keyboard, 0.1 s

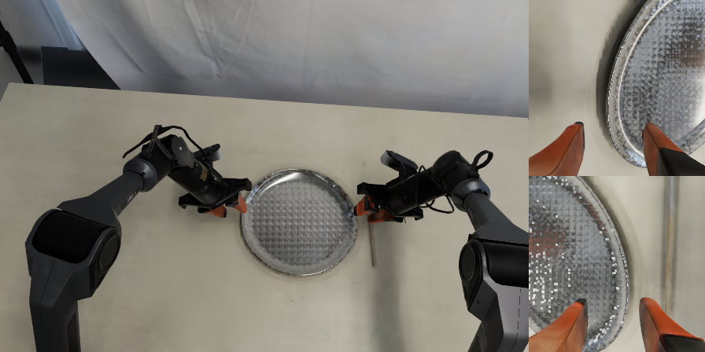R 242 848 402, -50 86 5, 86 50 -11, 39. L -47 848 408, 49 87 -6, 87 -49 1, 39. Camera 911, 2 87 50, 100 -3 0

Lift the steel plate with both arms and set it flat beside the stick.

R> f1 L> f1
